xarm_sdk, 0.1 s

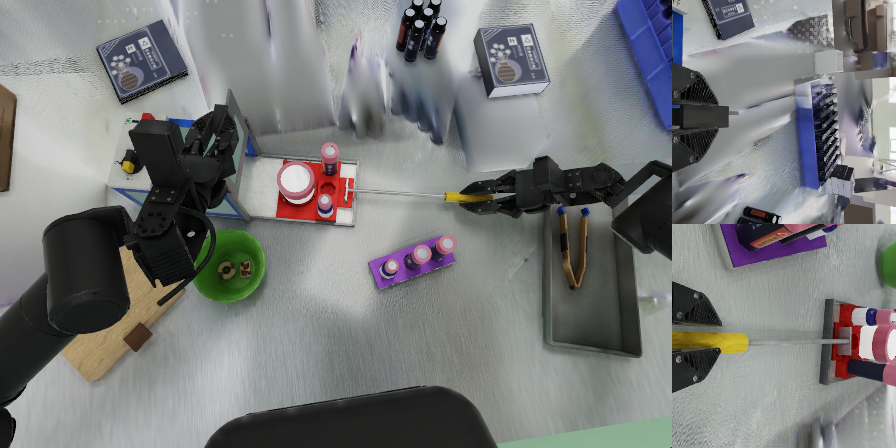R 439 -299 49, 14 74 -66, 99 -13 7, 20. L 504 165 289, 91 -13 -39, -14 -99 0, 21. Camera 176 -2 830, 27 -1 -96, -5 -100 0
right.set_servo_cartesian([438.5, -298.6, 48.8, 174.0, -48.5, 87.1])
right.set_gripper_position(158)
left.set_servo_cartesian([503.8, 165.1, 289.4, 179.5, -67.3, -7.5])
left.set_gripper_position(166)

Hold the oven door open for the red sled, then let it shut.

right.set_servo_cartesian([438.7, -298.5, 48.8, 173.9, -48.5, 87.1])
right.set_gripper_position(0)
left.set_servo_cartesian([504.8, 165.2, 299.9, 179.7, -67.9, -7.8])
left.set_gripper_position(0)
